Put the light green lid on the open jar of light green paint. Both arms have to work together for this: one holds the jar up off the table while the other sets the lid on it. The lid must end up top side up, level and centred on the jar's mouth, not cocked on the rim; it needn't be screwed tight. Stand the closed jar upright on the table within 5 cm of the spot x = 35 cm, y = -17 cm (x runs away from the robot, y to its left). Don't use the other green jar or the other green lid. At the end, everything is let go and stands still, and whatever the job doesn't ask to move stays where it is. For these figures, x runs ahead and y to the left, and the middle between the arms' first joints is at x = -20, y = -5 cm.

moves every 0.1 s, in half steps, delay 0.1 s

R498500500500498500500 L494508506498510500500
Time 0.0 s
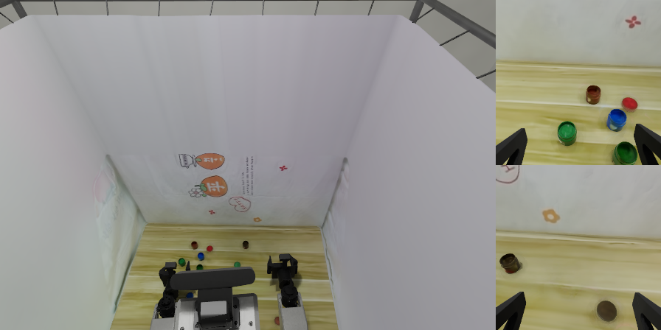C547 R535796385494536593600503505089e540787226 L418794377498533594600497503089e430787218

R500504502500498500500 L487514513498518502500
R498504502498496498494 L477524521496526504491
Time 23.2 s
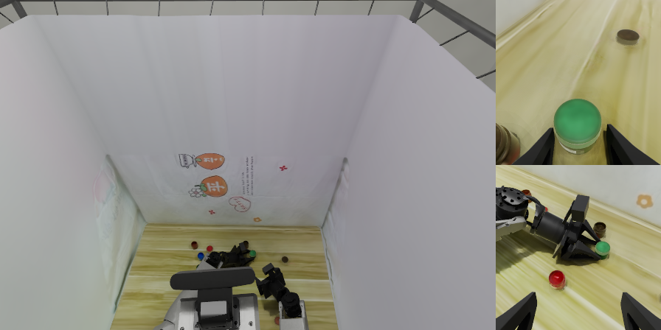C547 R512787362455551573585501552070e536782215 L503826400586542529533498406045e414793284

L441418479502504498513
L447428475502504496509
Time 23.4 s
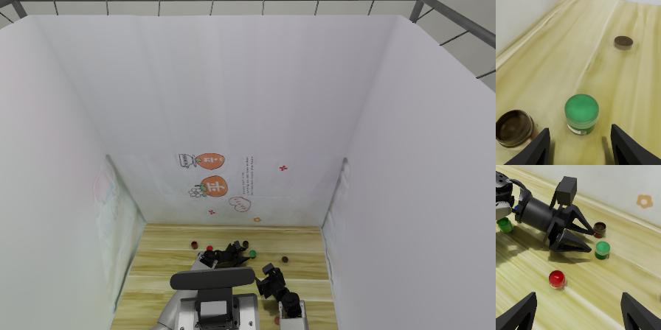C547 R512787362455551573585501552070e536782215 L497819399585542530533499406052e409793282

L473454482500504496506
L495480486
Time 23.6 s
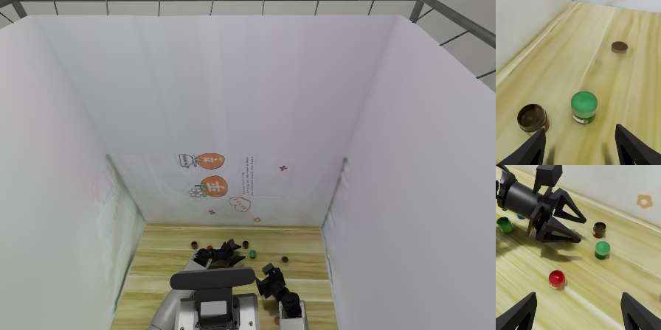C547 R512787362455551573585501552070e536782215 L491813398585542530533500406058e405792280

L507490490
L511486491
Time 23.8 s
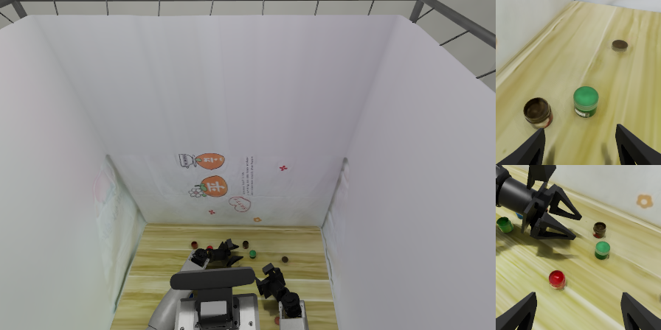C547 R512787362455551573585501552070e536782215 L489812398585543531534500406058e404792280

L510486493
L506490496
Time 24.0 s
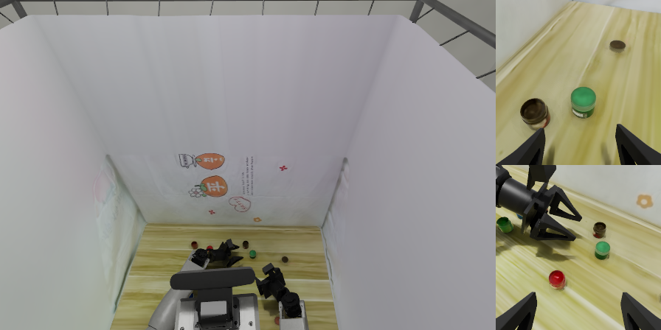C547 R512787362455551573585501552070e536782215 L490812397586542530533499406058e404792280

L504494496
L502496498
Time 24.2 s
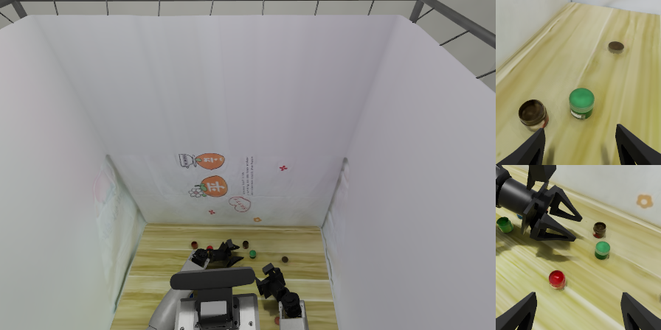C547 R512787362455551573585501552070e536782215 L490812397586542529533499405058e404792280

hold
hold
